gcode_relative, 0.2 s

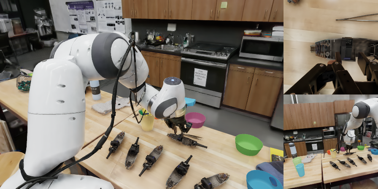R 639 -35 70, 31 0 -95, 0 -100 0, 35. Camera -125 -305 676, 76 48 -43, 52 -85 -4

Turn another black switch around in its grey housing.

G91 G1 X0.8 Y-0.4 Z-6.4 A0.0 B0.0 C-0.1 S34.1
